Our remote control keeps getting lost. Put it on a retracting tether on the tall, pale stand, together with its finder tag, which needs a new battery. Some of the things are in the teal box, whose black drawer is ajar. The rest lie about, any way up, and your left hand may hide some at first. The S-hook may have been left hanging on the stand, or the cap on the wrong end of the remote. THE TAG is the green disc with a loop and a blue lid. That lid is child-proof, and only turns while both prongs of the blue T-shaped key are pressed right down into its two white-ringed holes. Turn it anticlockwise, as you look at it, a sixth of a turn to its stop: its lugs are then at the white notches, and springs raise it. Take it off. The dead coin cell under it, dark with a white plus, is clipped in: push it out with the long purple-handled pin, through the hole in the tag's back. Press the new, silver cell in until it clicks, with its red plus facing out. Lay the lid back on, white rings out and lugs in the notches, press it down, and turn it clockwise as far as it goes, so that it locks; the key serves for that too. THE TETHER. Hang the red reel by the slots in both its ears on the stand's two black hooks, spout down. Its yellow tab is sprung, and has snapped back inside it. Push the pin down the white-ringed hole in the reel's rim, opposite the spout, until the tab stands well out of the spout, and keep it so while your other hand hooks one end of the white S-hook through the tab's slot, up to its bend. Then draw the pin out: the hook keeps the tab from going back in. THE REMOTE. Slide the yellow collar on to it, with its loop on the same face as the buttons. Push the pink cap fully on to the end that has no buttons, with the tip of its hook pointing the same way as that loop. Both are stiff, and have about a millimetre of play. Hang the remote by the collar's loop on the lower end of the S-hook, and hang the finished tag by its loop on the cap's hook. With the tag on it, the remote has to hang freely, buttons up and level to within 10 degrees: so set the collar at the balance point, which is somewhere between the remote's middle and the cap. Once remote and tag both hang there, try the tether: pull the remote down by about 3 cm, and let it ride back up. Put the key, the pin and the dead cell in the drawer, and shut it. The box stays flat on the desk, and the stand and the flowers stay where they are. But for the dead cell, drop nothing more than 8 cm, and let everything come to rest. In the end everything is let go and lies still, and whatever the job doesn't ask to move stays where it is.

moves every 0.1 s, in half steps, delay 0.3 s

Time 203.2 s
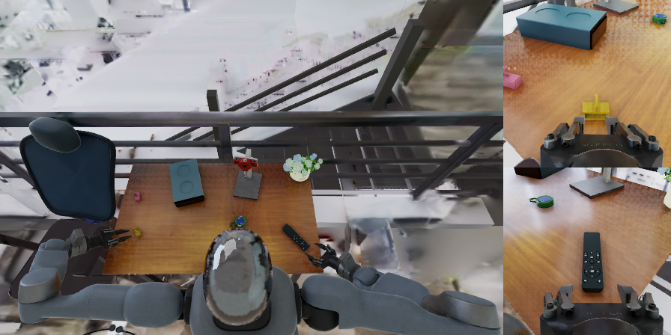C556 R560806346449564557574500567065e626682263 L349806366563563545558500419031e349699281

L502498502500500500505
hold
hold
hold
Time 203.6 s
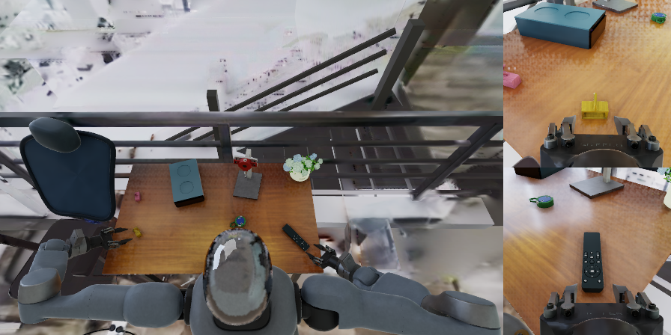C556 R560806346449564557574500567051e626682263 L349806366563564545558500418057e349699281

R491510509 L513510507
R485518515 L523518512
R481520514 L527520511498502498500
R489518513 L521516508
R491514511 L514516505
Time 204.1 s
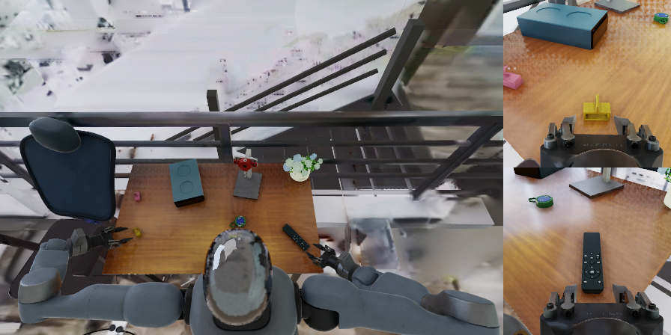C556 R559807347449564557574500567051e626683264 L350807367562564546559501419057e349699282

R495510510 L510514503
R497508508 L510510501
R497508508 L508508503
R497508508 L508508505
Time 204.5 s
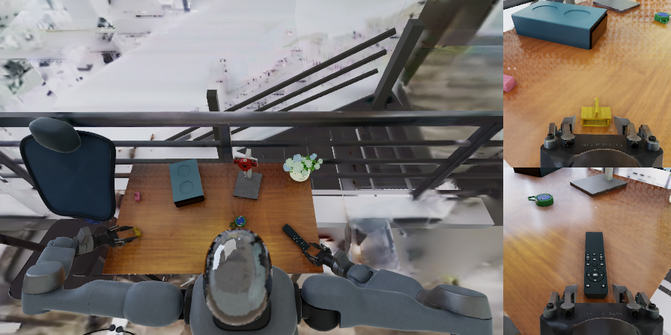C556 R556810349448564557574500567051e627687268 L353810369563563545558500419057e350699286

R495508508 L510510505
R495508510 L508510503e500506498
R497506506 L506506501e499506494
R502502504
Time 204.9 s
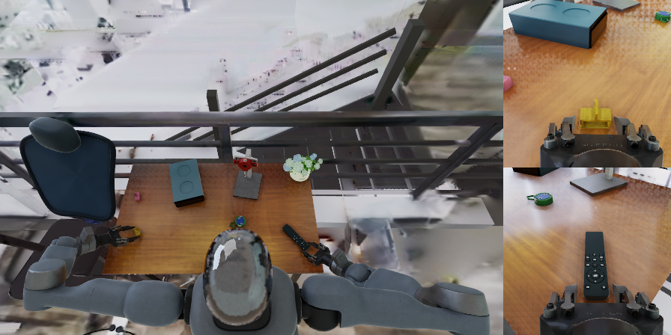C556 R555811350448564557574500567051e628688269 L355811370563563545558500419057e350699288

R504502502
hold
hold
hold
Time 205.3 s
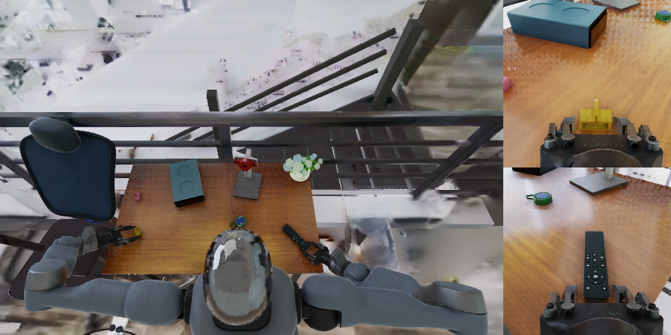C556 R554812351449564557574500567051e628690271 L356812370563563545558500418057e350700288

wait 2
R500500502500502500460 L500500500500500500460
R500500502500502500460 L500500500500500500460
R498498500500500500460 L500500500500500500460
R498500500500500500464 L500500500500500500460
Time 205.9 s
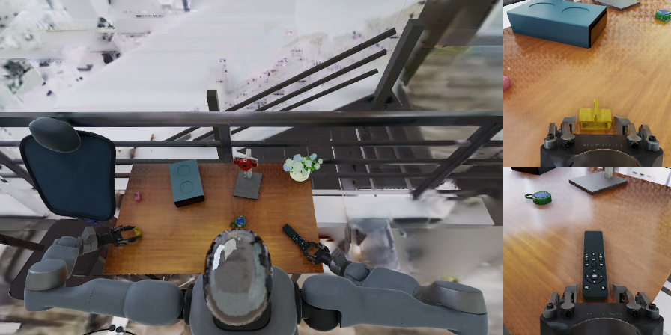C556 R555813352449564557574500567046e628690271 L356812370563563545558500418053e350700288

R498500500500500500464 L500500500500500500460
R498500498500500500464 L500500500500500500460
hold
hold
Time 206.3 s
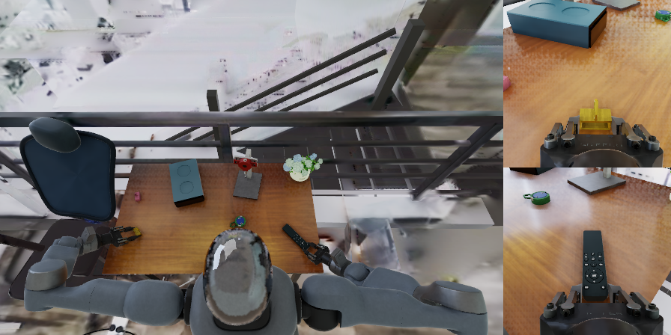C556 R555813352449564557575500566037e628690271 L356812370563563545558500418044e350700288

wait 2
R491464505500498500490 L512464501500502498490
R487428511500496500490 L524428500500504498490
R467432531506490503490 L551436513505510494490
R450460543508486505490 L577464518507516493490
R445476547506484505490 L582484506503518492490
R464482535506490503490 L556490503503512494490
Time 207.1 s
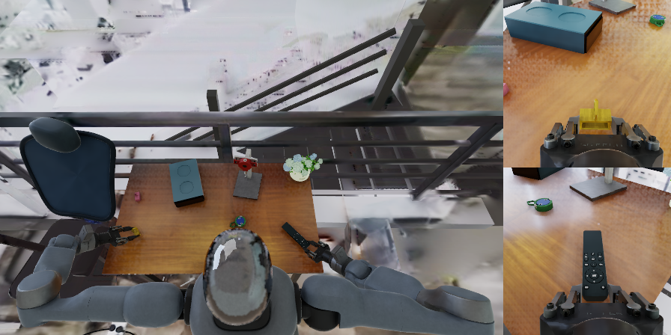C556 R553805353448565556573500568037e627687267 L358805369564564543556498417044e349700279

R466484535506492501490 L554492503502514496490
R456484538506488501490 L566490504503516494490
R443476545508486501490 L578488506503518492490
R465484531506490501490 L556490503502512496490
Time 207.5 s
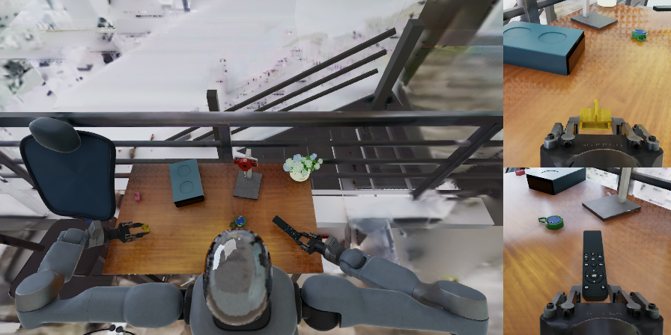C556 R544801359442562553567499574037e628690269 L370802370570560538549498413044e349700279

R461482526506492499490 L554492499500512496490
R453482530508490497490 L564490502501514494490
R434472534510488499490 L578488504503518492490
R456480522506492499490 L554494499503512494490e501508512
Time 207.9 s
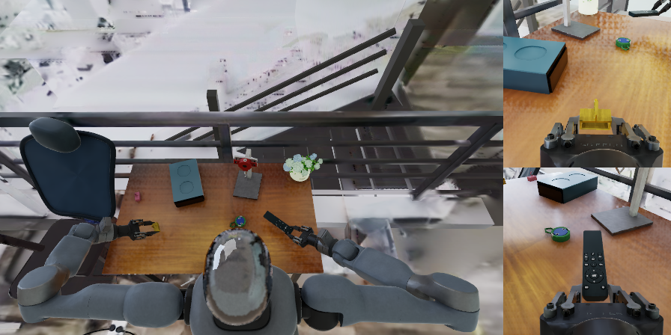C556 R535798366438560550561497579037e629696276 L384801371576557530539498408044e349699282

R454480518504492496490 L552494499500512496490e501510510
R446480519505488494490 L562494498500514496490
R430470521506484497490 L578490502503518494490
R454478516504490496490 L554492501503514494490
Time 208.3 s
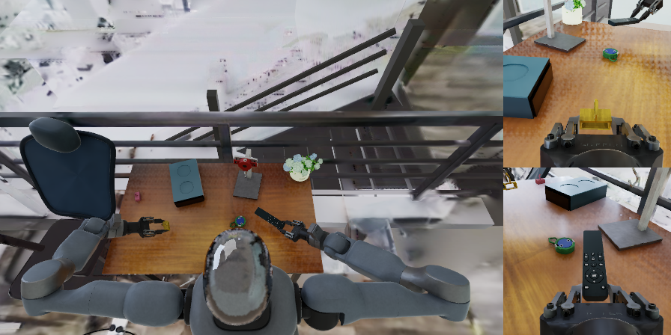C556 R525795371436559549556492583037e629701282 L396799372581554524530498405044e350699286

R453478509501488494490e493530527 L552492501503514494490
R445478507497486490490e490538537 L562492502501514494490
R431472505497482490490 L576490503501518494490
R451480503499488494490 L554492501502512496490e504512518
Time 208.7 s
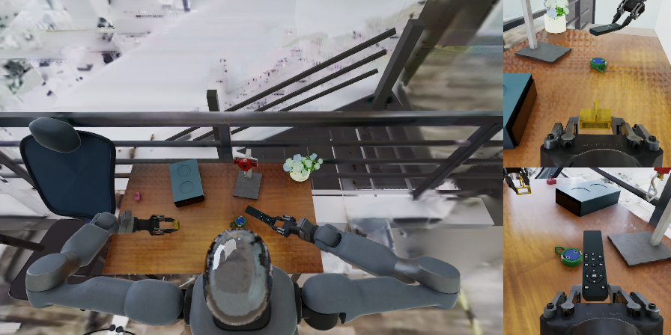C556 R515791374435561544548488587037e628706290 L408797372585551516520498402044e350700291

R459478504499488494490 L552492501503512494490e504516517
R460484496493484489490 L562492500501514494490
R452476499493482491490 L576490501501518494490
R469484505495490493490 L552490501502512496490
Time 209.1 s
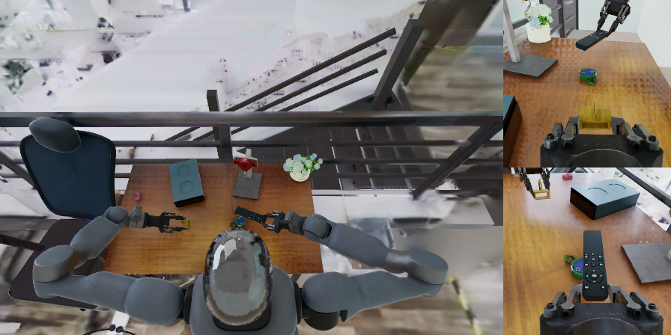C556 R504788374435567536538487592037e625712299 L421796373587548508510498401044e352701298

R474486501495490493490 L550492501502510496490
R474488495493486491490 L556494499503512494490
R472484499493486493490 L562492500501514494490e511520529
R478488502495490493490e481482546 L546494500500510496490e508520519
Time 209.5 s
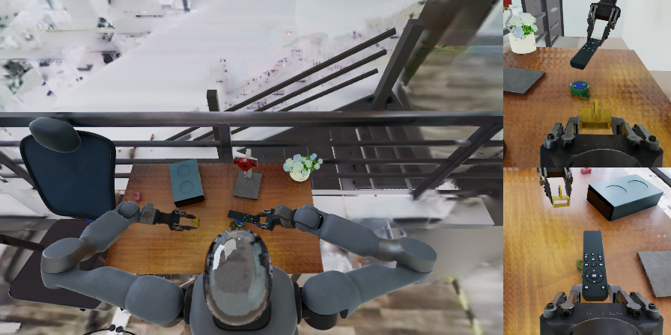C556 R497786373437573525528491596037e622715308 L433794373589545500501499400044e353703304

R486490503496494496490e486474539 L532496501500508498490
R486492501497492494490 L524496498
R484492500495492493490 L518494500
R480492498494492495490 L514494499
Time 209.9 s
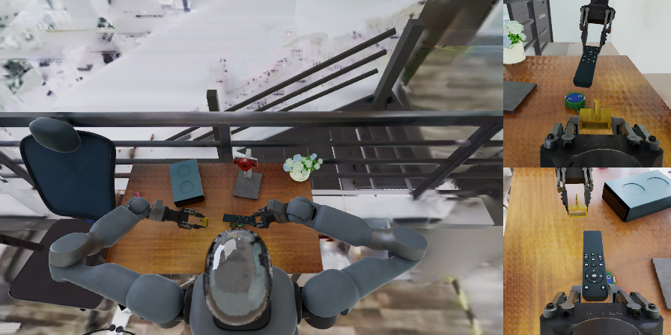C556 R491784371438577516519495598037e618714317 L443793373590542493493500400044e355705309

R488494501496494496490 L514496499
R490494501496496496490 L512496499
R490494501496496496490e485464529 L510496499
R490494501498494496490 L510496501
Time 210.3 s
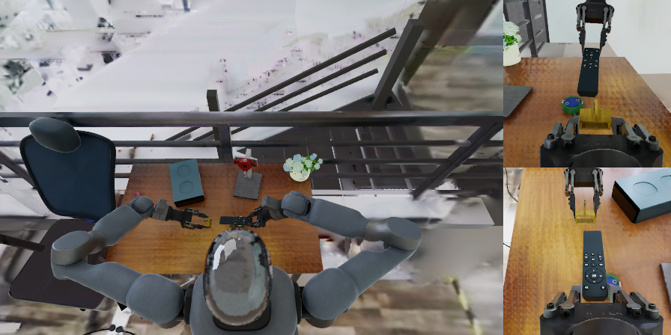C556 R488783370441580510513497599037e615711324 L446792373590542492491499400044e356705310

R490494503498494498490 L512496501e498510496
R494496501 L510496501e498510496
R500498504e493470511 L504498498
Re495472510
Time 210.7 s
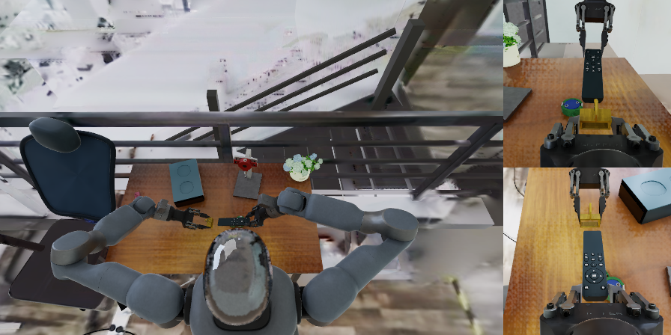C556 R486782369443582505509500600037e612705330 L448792373590542492491500400044e356705310

R501496506
R500498504
hold
hold
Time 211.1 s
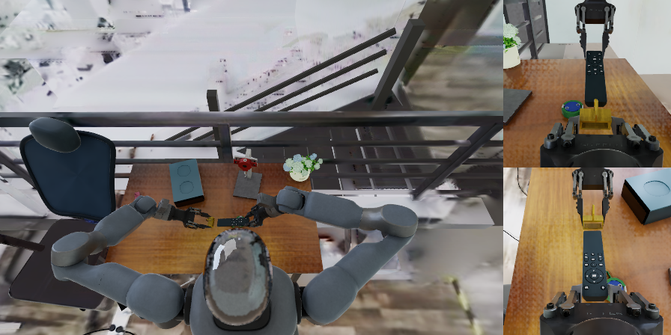C556 R485782369443582504508501600037e611701331 L449791373590542492491500400044e356706309

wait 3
L506500501
L512500499
L514502499502502502490
L516502500
L512498501
L512498501500500502490
L512498501
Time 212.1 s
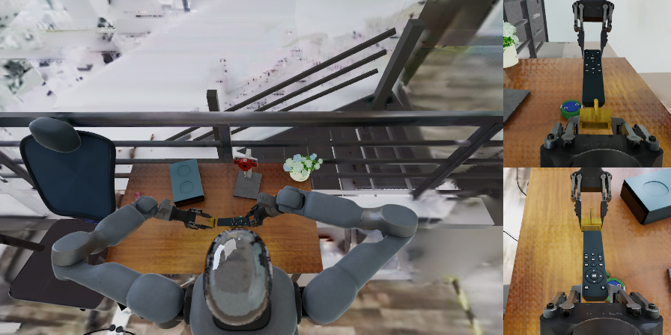C556 R485782370443582504508500600037e611701332 L450792372590543492491500400044e356707310

L510496501
L506498501
L504498502
L504498502
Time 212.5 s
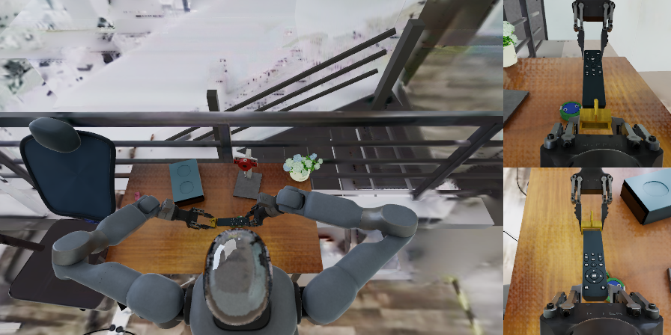C556 R485782370443582504508500600037e611701332 L452792372589544491491500400044e356706310

hold
hold
hold
hold
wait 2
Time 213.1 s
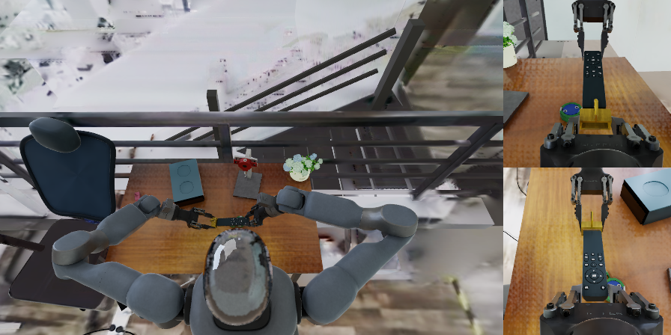C556 R485782370443582504508500600037e611701332 L453792372589544491490500400044e356706311

L500498502
L504498500
L510496499
L516494498
L520494498
L526492499
L530492497
L522492496
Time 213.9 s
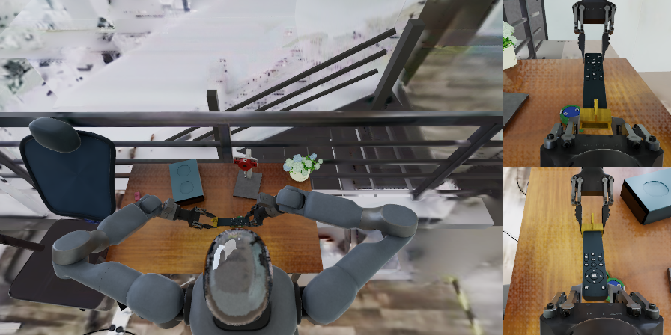C556 R485782370443582504508500600037e611701332 L455791372589544492491500400044e356706311

L522492496
L524490496
L526488497
L516492498
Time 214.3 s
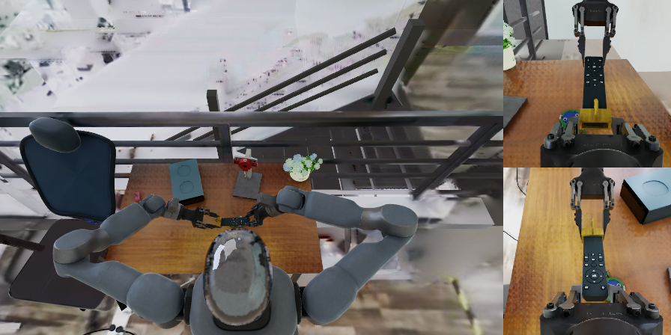C556 R486782370443582504508501600037e611701332 L459791372589545492491500400044e356706312

L514494497
L514494497
L516492498
L514492497
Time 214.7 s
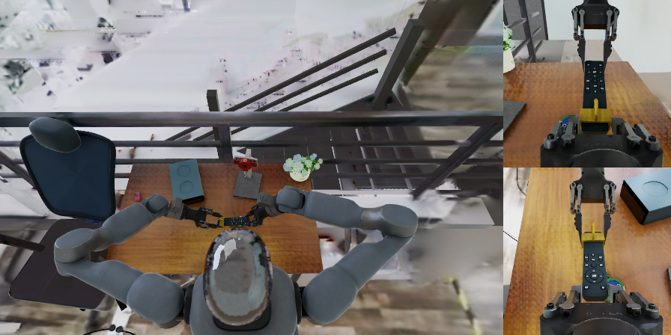C556 R486782370443582504508500600037e611701332 L463789372589544492491500400044e357706313

L516492498
L517492496
L515492495e500508498
L513490495e500508496
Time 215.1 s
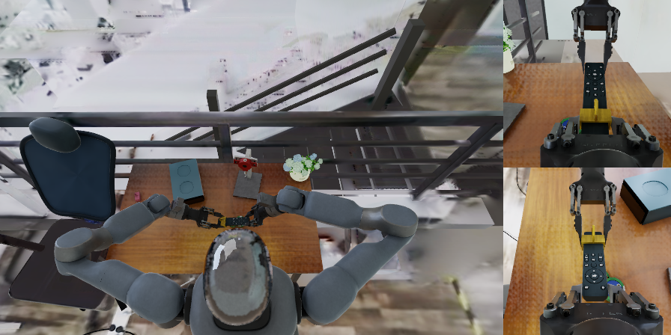C556 R486782370443582504508501600037e611701331 L464789372589545492491500400044e357706313

R496498498 L511490495
R496498498 L511490495
L507494495
L504494496
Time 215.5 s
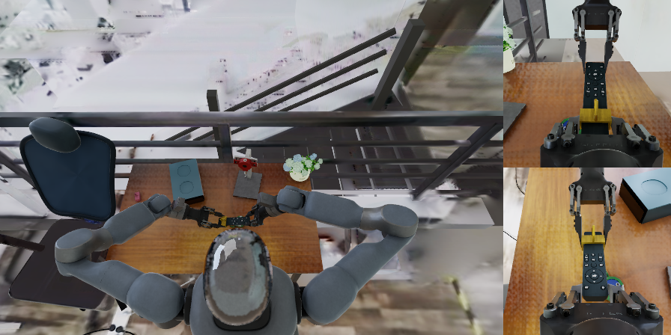C556 R486782370443582505509500600037e611701331 L465789373589545492492500400044e357707313

L504496496
L504496496
L504496498
L504496498
L502496498
L502496498
L502496498
L502496498
L502496498
L502496498
hold
L504498498
L508496499
L510496499
L510496499
L506498499
L504498498
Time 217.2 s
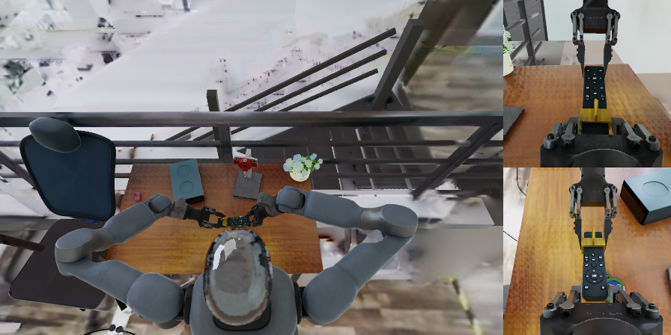C556 R485782370443582504508500600037e611701332 L467788372589544492491500400044e357707313

L504498498
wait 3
L502500500500500500515
L500500500500500500515
L500500500500500500513
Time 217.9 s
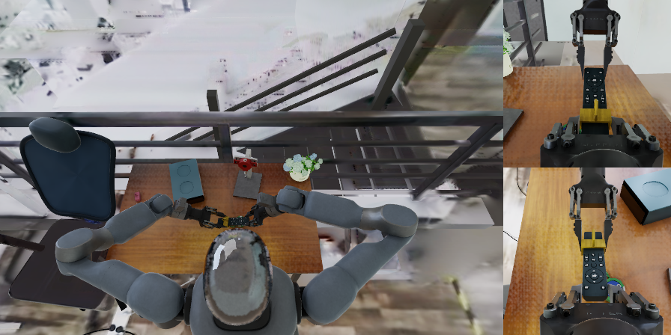C556 R485782370443582504508500600037e611701332 L467788372589544492491500400044e357707313

L496502502500500502505
L496504502
L496504502
L496504502
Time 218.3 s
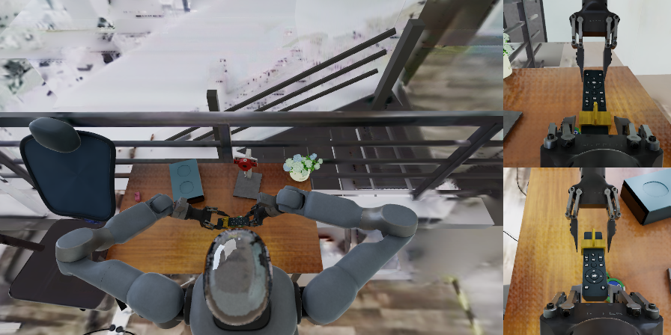C556 R485782370443582504508500600037e611701332 L468787371590544491490500400057e357707313

L467492505
L441480506
L436480514
L436492522501494512500
L429500529500494522500
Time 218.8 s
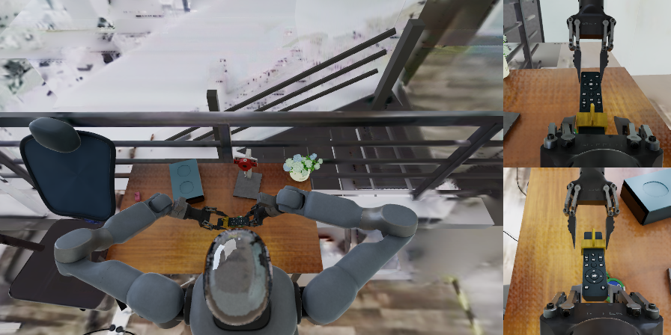C556 R485782370443582504508500600037e611701332 L467786370589543490489499401057e357707313

L431500531498494522500
L433504532498494524500
L426508533497492528500e495498485
L435504532499494526500e497502490
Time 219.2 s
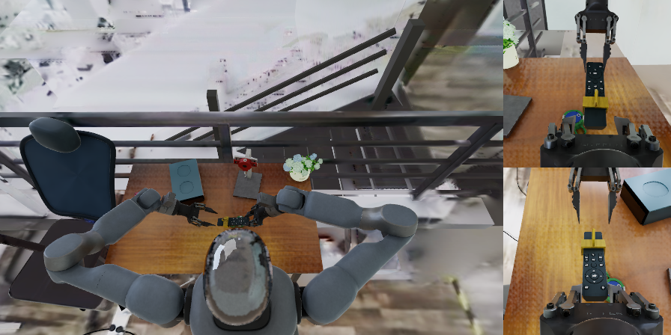C556 R485782370443582504508500600037e611701332 L453783374585551492491498400057e354703307

L435508532497494526500
L429512531497492528500
L434506534500492524500
L435506530498494524500
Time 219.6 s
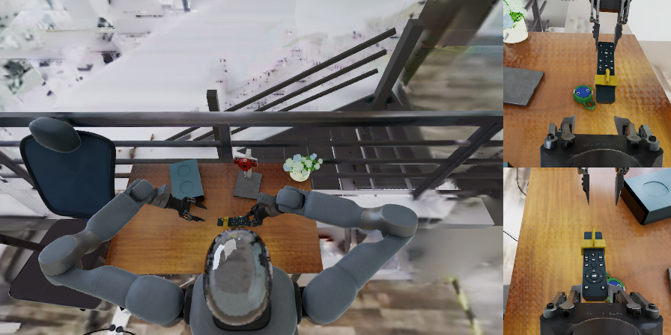C556 R485782370443582504508500600037e611701332 L441784379575566493495495400057e354702305

L427512531497494528500
L435510532497494526500
L435512530497492526500
L427514531497492528500
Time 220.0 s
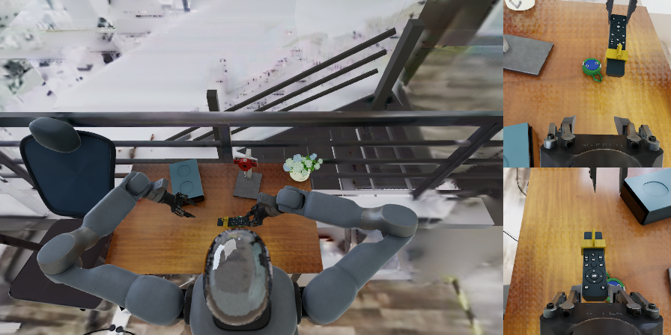C556 R485782370443582504508500600037e611701332 L428785385562578494499493400057e354700306

L433512528498494524500
L433512530498492524500
L427514529497492528500
L433512528497494526500
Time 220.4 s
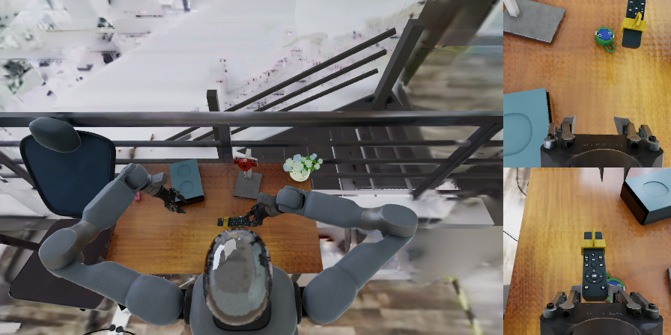C556 R485782370443582504508500600037e611701332 L416787390547588495504492400057e355698310

L435514528495494526500
L427516529495492528500
L431514527497492526500
L429514525497492526500
